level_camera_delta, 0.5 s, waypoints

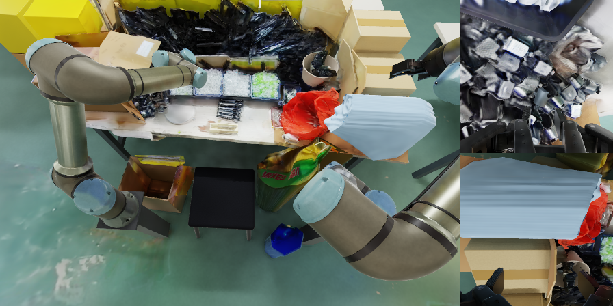R 554 548 542, 0 88 48, -100 -3 4, 88. L -416 895 756, -75 64 -17, 37 20 -91, 33. Camera 972, -1 90 44, 100 1 0

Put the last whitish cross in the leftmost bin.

L558451513500500500501
